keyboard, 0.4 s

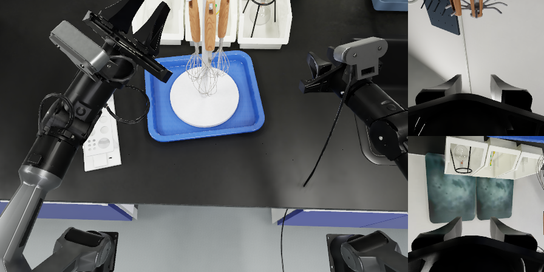R 243 503 395, -29 31 91, -95 -1 -31, 39. L -78 338 362, 58 -46 67, -77 -4 64, 40. Camera 807, 1 92 40, 100 -1 0

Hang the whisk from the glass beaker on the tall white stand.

L> a1 r1 w1
